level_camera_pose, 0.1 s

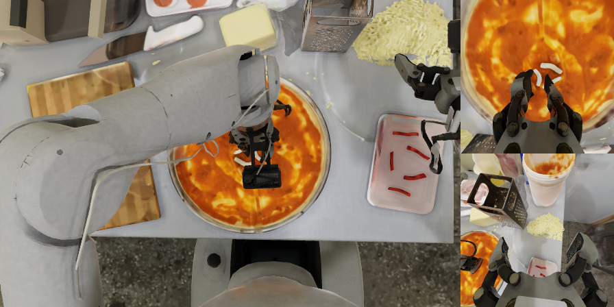R 247 609 155, -13 58 80, 99 3 15, 121. L -38 806 2, 4 90 -43, -100 0 -7, 20. Camera 833, -11 99 -1, 99 11 0
R562652289487558580599503515121 L490702250504590457400500493020

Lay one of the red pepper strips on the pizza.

R562652289487558580599503515119 L490702250503590457400500493026
